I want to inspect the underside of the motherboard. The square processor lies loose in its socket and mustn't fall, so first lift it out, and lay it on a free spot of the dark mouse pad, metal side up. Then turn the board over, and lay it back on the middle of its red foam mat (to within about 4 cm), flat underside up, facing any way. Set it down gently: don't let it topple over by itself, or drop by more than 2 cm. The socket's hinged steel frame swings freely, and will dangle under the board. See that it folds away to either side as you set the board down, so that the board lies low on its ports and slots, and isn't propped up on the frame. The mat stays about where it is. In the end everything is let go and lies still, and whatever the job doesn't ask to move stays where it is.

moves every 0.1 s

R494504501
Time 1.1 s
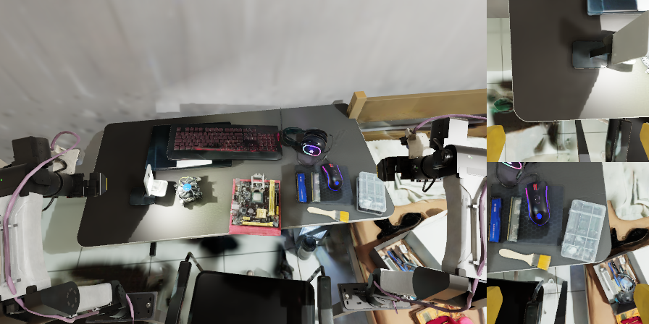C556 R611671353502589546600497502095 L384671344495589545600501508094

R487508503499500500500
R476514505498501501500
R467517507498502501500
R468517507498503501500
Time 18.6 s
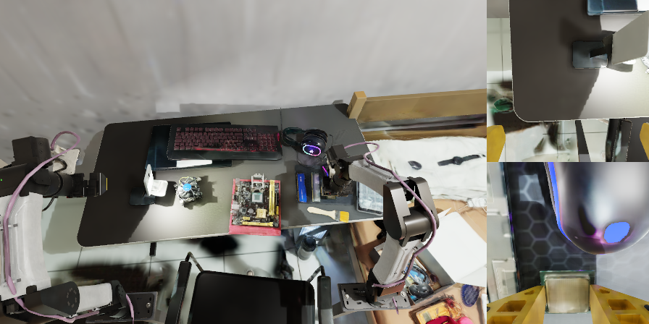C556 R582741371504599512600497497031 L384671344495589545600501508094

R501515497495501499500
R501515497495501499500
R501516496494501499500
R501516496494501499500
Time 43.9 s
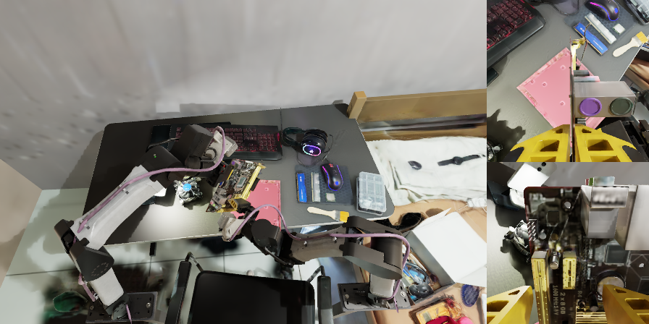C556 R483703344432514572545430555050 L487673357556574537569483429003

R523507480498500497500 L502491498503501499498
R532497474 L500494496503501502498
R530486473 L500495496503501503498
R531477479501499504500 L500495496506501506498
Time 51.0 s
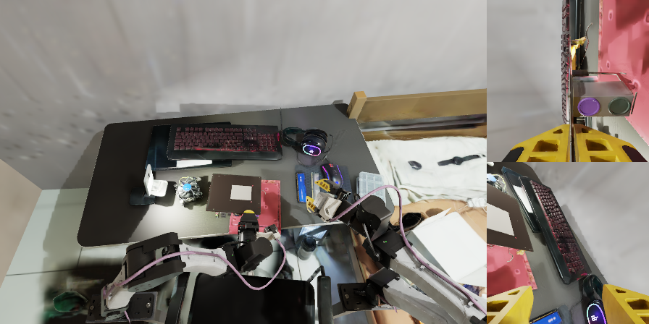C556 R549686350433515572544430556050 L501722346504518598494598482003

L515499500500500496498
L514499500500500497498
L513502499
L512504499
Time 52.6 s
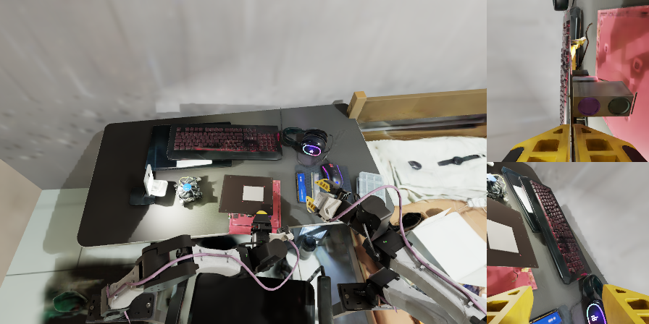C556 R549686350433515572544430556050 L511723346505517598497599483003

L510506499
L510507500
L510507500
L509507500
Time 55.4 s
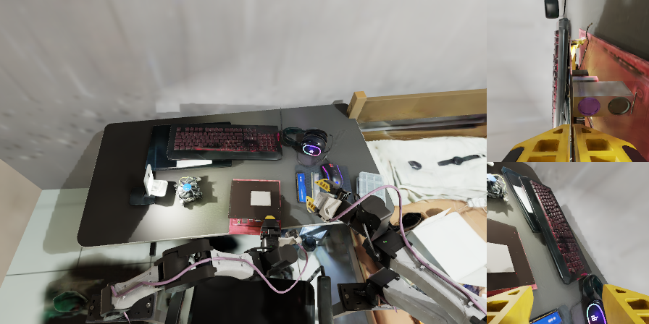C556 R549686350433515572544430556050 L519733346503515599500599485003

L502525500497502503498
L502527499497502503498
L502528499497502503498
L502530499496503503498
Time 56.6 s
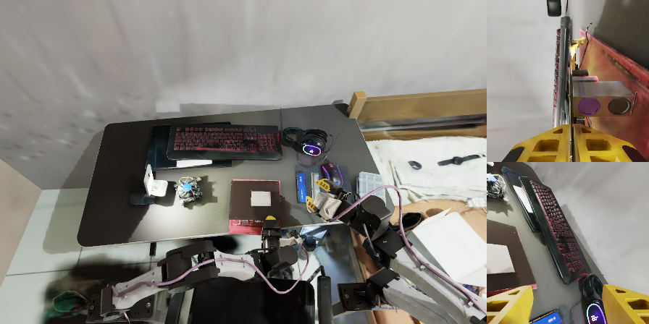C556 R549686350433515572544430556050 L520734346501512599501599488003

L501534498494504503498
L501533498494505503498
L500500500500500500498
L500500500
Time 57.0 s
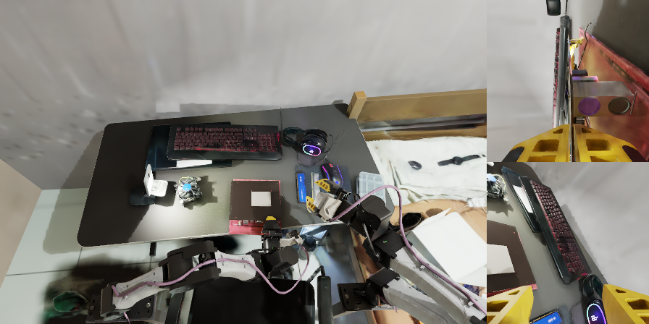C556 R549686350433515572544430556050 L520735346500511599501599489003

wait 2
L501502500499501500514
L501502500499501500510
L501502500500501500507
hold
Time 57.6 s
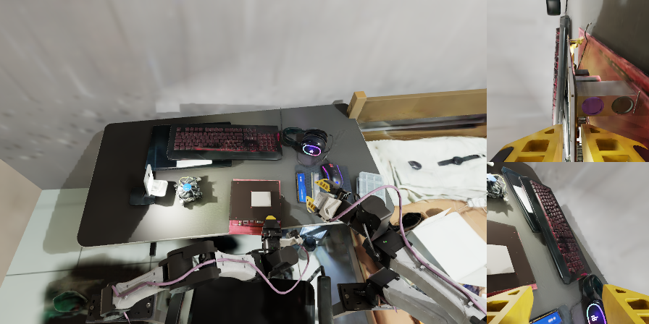C556 R549686350433515572544430556050 L520735346500511599502599489012

hold
hold
L500502500
L500502500499501501511
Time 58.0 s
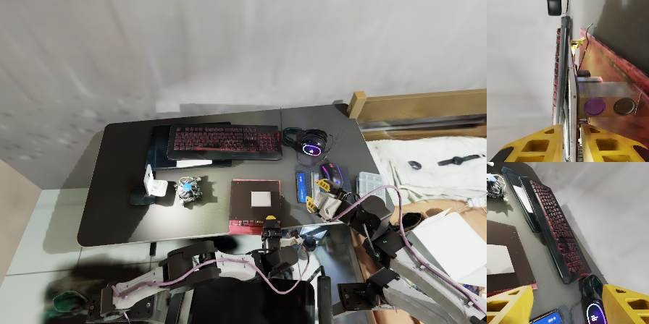C556 R549686350433515572544430556050 L520735346501511599502599489012

L500502500499501501511
L501501500499501501507
hold
hold
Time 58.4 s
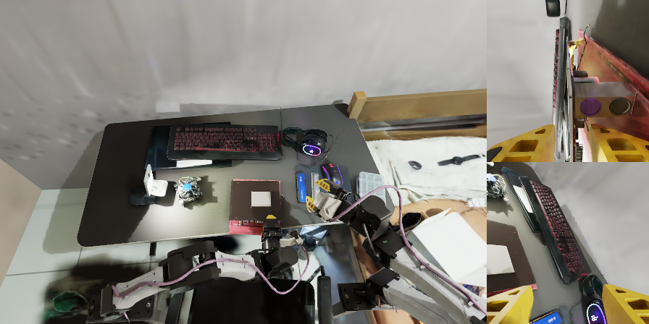C556 R549686350433515572544430556050 L520735346501512599501599488023

hold
L500499500500500500512
L500499500500499499512
L500501500500500501507
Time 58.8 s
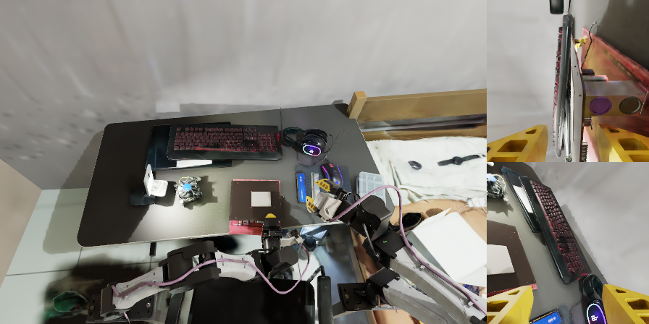C556 R549686350433515572544430556050 L520734346500510599503599490034

L501504500
L501504500
L501504500
L500503497
L500503493
L500502485
L499501480
L499496471
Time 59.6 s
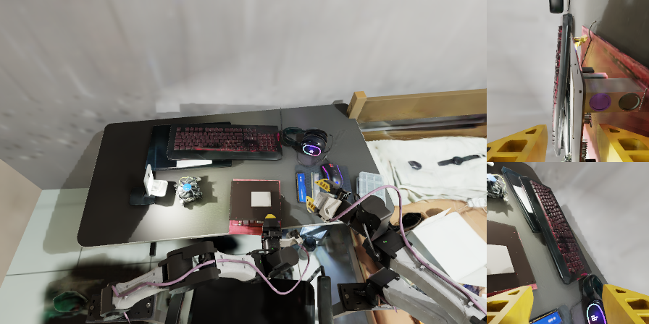C556 R549686350433515572544430556050 L519734344499511599502599489034

L499492464
L499479465
L499466470
L497460481
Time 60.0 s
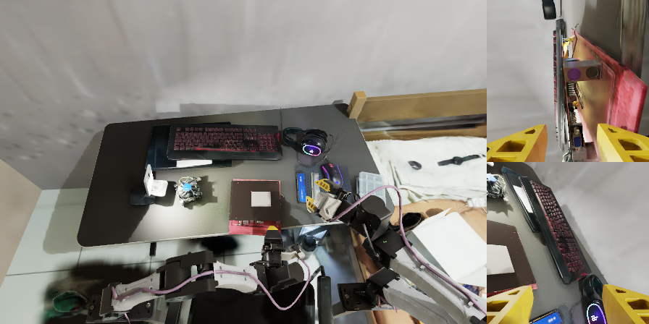C556 R549686350433515572544430556050 L520735335502513599495599487035

L498451492501498494500
L500451498502497491500
L502457501503497490500
L503464501503497490500
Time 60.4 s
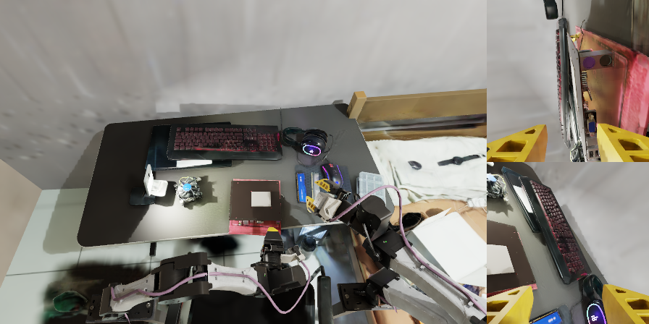C556 R549686350433515572544430556050 L519731332502515599492599485035

L503468501503497490500
L503468501503497490500
L504467502504497489500
L503469501504497490500
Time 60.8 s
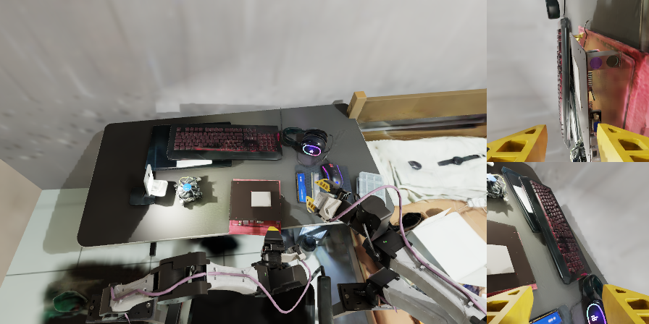C556 R549686350433515572544430556050 L520728332502515599494599485035

L502475501504498492500
L501484501503498495500
L500495500
L498503500
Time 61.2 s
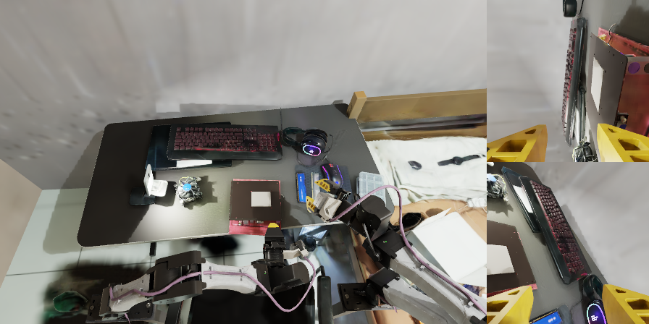C556 R549686350433515572544430556050 L520722332501512599502599488035

L499505500
L500505500
L500506500
L500505500
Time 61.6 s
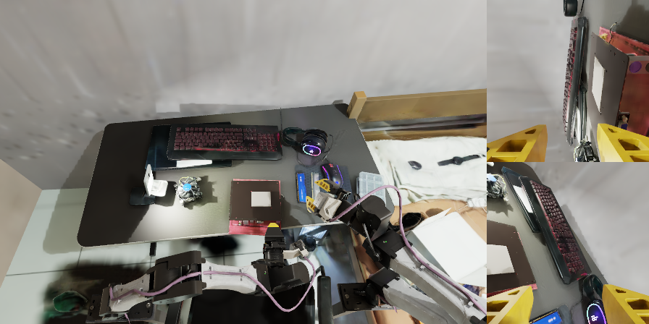C556 R549686350433515572544430556050 L520721332501511599502599489035

L499505500
L499505500
L500505500
L499505500
L499505500
L499505500
L499505500
L499505500
L499505500
L499505500
L500505500
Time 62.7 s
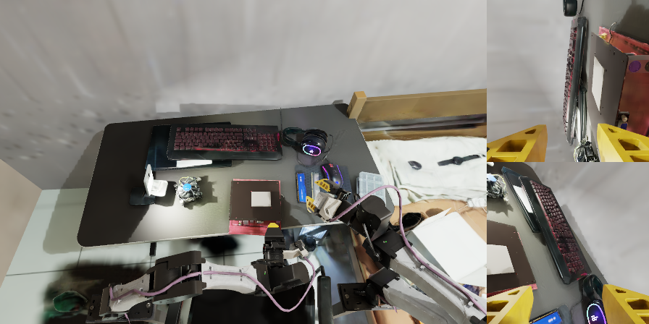C556 R549686350433515572544430556050 L520722332501511599501599489035

L500504500
L500503500
L500503500
L500502500
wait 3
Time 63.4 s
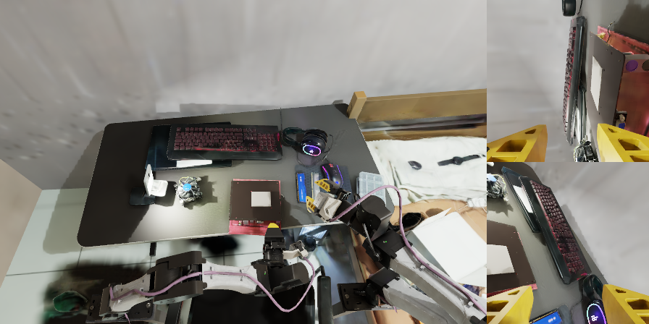C556 R549686350433515572544430556050 L520722332501511599501599489035

hold
hold
hold
hold
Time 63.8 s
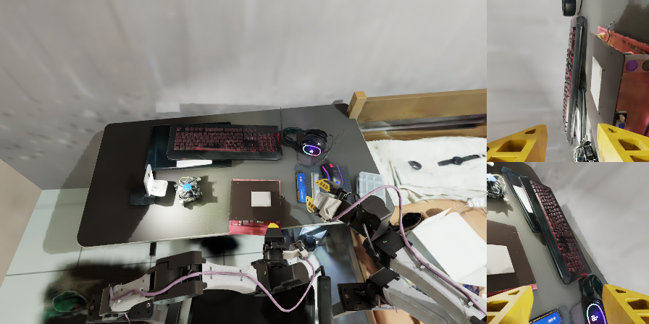C556 R549686350433515572544430556050 L520722332501511599501599489035

done
